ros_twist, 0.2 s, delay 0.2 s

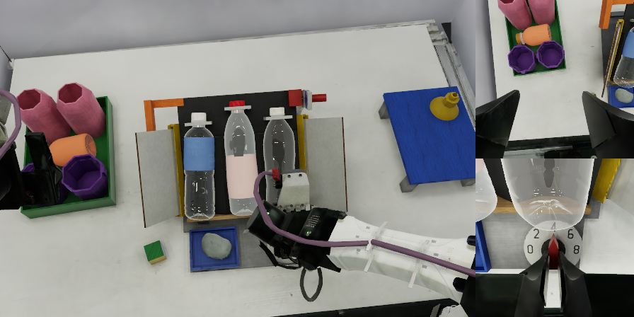R 221 -64 44, 49 -2 -87, -3 -100 1, 12. L 296 349 308, 76 -6 -64, -8 -100 -1, 87. Camera 5 46 888, 43 -3 -90, -10 -99 -2

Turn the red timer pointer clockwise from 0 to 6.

right_twist: {linear: {x: 0.000, y: 0.000, z: -0.002}, angular: {x: 0.01, y: 0.01, z: -0.90}}
right_gripper: {position: 0.000}
left_twist: {linear: {x: 0.000, y: 0.000, z: 0.000}, angular: {x: 0.00, y: 0.00, z: 0.00}}
left_gripper: {position: 0.087}
